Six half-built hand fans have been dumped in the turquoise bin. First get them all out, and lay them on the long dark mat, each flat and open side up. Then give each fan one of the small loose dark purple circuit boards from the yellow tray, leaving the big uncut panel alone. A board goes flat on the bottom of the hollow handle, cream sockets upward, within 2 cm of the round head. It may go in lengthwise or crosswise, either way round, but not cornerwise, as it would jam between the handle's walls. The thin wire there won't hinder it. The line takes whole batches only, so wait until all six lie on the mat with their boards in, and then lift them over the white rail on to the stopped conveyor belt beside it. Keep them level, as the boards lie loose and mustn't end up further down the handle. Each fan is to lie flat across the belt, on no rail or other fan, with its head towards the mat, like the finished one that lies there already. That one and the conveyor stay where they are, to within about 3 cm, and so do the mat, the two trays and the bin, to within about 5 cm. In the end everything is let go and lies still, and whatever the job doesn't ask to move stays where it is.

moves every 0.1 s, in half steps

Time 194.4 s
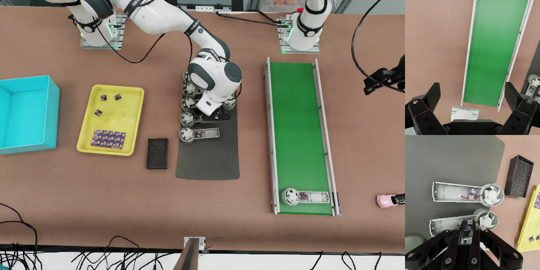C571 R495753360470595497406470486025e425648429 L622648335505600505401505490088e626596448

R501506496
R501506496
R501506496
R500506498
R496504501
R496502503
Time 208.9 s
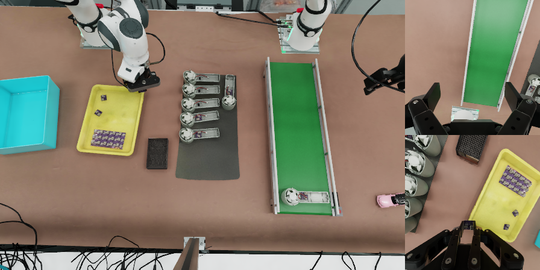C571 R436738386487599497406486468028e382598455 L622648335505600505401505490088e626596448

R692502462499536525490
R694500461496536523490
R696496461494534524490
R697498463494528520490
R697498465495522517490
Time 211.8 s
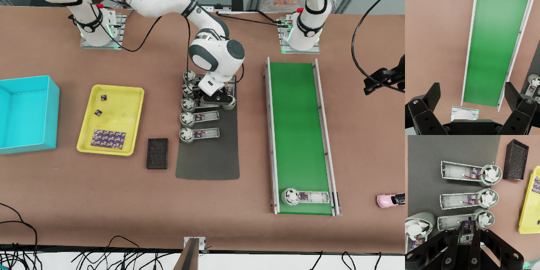C571 R499746376471596497405471491028e422636433 L622648335505600505401505490088e626596448

R496498501
hold
hold
hold
hold
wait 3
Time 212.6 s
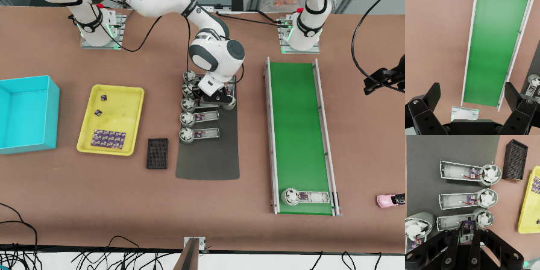C571 R498746376471596497405471492028e422636433 L622648335505600505401505490088e626596448

hold
R500506500
R500512502
R500520502
R500526502
R500530502
R500532502
R502532500
R502530500
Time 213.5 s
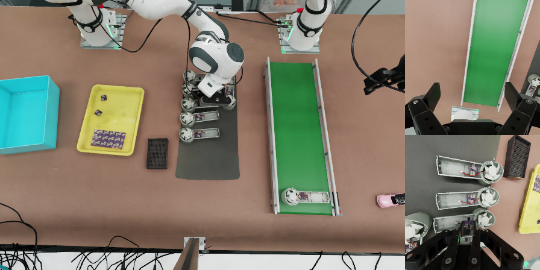C571 R497749377470595499405470491028e422638433 L622648335505600505401505490088e626596448

R504530497
R502528498
R500526498
R500526498
R500522498
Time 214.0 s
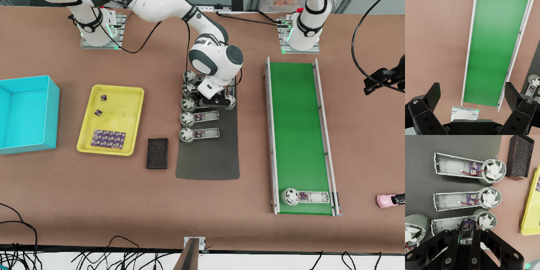C571 R497752377470595499405470491028e423639433 L622648335505600505401505490088e626596448

R500520500
R500516500
R500514500
R500514500
R500514500
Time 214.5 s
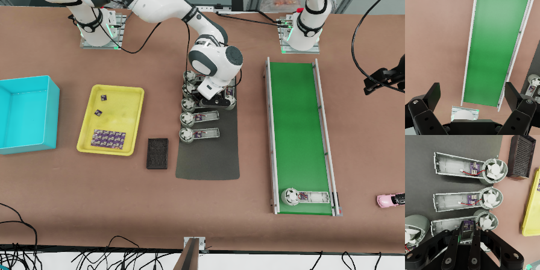C571 R497753376470595498405470491028e423639432 L622648335505600505401505490088e626596448

R498512500
R498506500
R498502500
hold
R500496500
R500496500
R500496500
R500496500
R500496500
R498496500
R498496500
R498496500
R498496500
R498496500
R498496500
R498496500
R498496500
R498496500
hold
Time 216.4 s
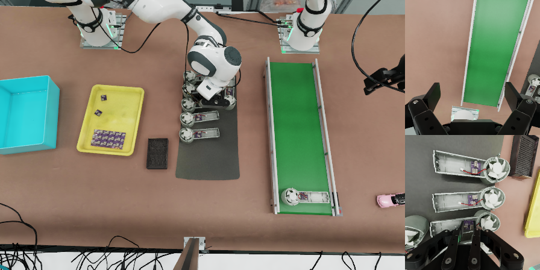C571 R497754377471596498405471491028e423639432 L622648335505600505401505490088e626596448

hold
hold
hold
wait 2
R500500500500500500514
hold
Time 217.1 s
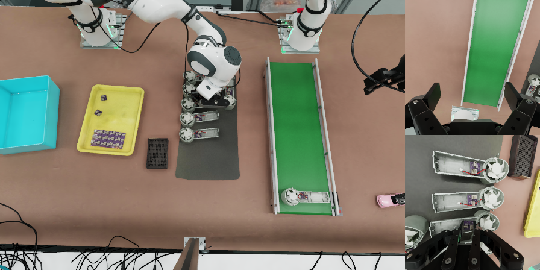C571 R497754376471596498405471491031e423638432 L622648335505600505401505490088e626596448

hold
R502500502500500500496
R502500502500500500490
R502500502500500500490
hold
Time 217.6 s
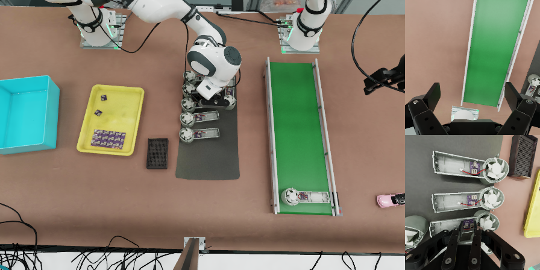C571 R497754377471596498405471491031e422638433 L622648335505600505401505490088e626596448

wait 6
R500488500
R500474500
R500440500
R498410500
R454400507502498500500
R413402513505496495500
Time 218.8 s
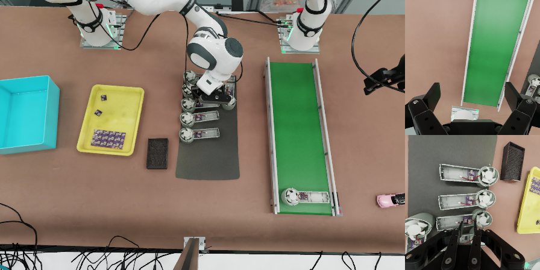C571 R496743376472596496404472492031e419632434 L622648335505600505401505490088e626596448

R360438524506494491500
R320470530509492486500
R300496538511490484500
R291508548511490482500
R296508551510490480515
